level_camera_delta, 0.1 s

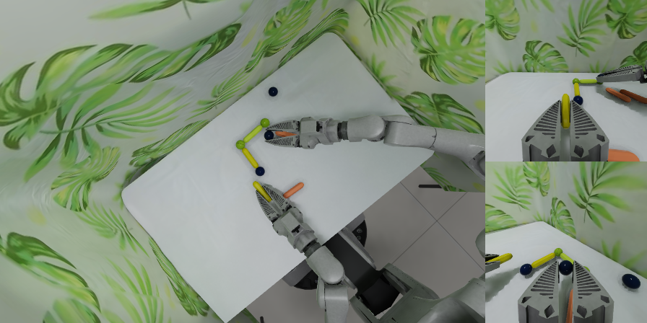R 92 1091 169, -85 52 2, 4 2 100, 34. L 65 1095 -24, -57 46 68, 77 0 64, 21. Camera 1160, 0 100 7, 100 0 0

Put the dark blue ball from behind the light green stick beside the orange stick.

R519504486500493501489 L514506509500504500490
